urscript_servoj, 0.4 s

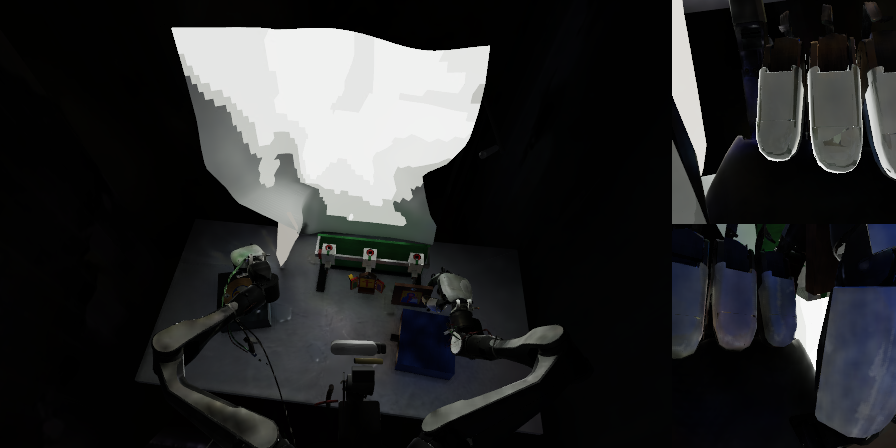R joints -58 -45 44 -128 -63 118, 425 -245 132, 40 79 -45, -91 39 -13, 10, tips 44 90 66, 46 54 72, 26 76 7, 41 75 -7, 54 72 -21. L joints 19 -60 66 -109 -64 149, 503 272 123, 30 -41 -86, 81 58 0, 40, tips 45 -103 69, 44 -38 72, 25 -71 7, 30 -78 -17, 50 -69 -22. Camera -93 22 1288, 56 0 -83, -2 -100 -2
servoj([-1.0109, -0.7812, 0.7656, -2.2405, -1.1019, 2.0677]) # right
rq_move(229) # right
set_thumb([0.044, 0.090, 0.066]) # right
set_index([0.046, 0.054, 0.072]) # right
set_middle([0.026, 0.076, 0.007]) # right
set_ring([0.041, 0.075, -0.007]) # right
set_little([0.054, 0.072, -0.021]) # right
servoj([0.3311, -1.0530, 1.1460, -1.8965, -1.1158, 2.6038]) # left
rq_move(147) # left
set_thumb([0.045, -0.103, 0.069]) # left
set_index([0.044, -0.038, 0.072]) # left
set_middle([0.025, -0.071, 0.007]) # left
set_ring([0.030, -0.078, -0.017]) # left
set_little([0.050, -0.069, -0.022]) # left

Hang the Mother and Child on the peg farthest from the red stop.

servoj([-1.0154, -0.7909, 0.7678, -2.2334, -1.1182, 2.0639]) # right
rq_move(255) # right
set_thumb([0.044, 0.090, 0.067]) # right
set_ring([0.041, 0.075, -0.008]) # right
servoj([0.3313, -1.0479, 1.1450, -1.8943, -1.1153, 2.6058]) # left
rq_move(133) # left
set_ring([0.030, -0.078, -0.018]) # left
